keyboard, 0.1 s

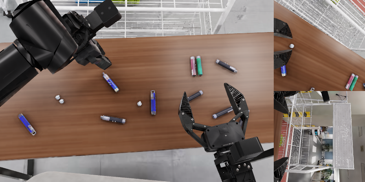R 191 673 270, -24 3 97, 97 -2 24, 98. L -53 807 393, 34 91 21, 52 0 -85, 28. Camera 901, 5 94 34, 100 -5 0

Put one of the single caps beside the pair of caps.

L> d2 f2 s1 x1
